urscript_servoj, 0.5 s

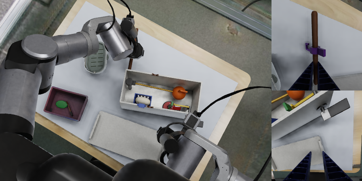R joints -47 -35 75 -115 -34 80 4, 236 -42 125, 20 11 -97, -9 -99 -13, 29. L joints -54 41 -72 -56 70 43 38, 450 238 50, 25 -7 -97, 34 -93 16, 12. Camera 149 44 1125, 17 10 -98, 50 -86 0
servoj([-0.8147, -0.6138, 1.3055, -2.0123, -0.5900, 1.3977, 0.0782]) # right
rq_move(184) # right
servoj([-0.9381, 0.7219, -1.2551, -0.9692, 1.2296, 0.7458, 0.6579]) # left
rq_move(225) # left

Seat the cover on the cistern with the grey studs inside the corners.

servoj([-0.7844, -0.5397, 1.4998, -1.9817, -0.4073, 1.4148, 0.0307]) # right
rq_move(182) # right
servoj([-0.9496, 0.6225, -1.2556, -0.8283, 1.2452, 0.7296, 0.7088]) # left
rq_move(244) # left
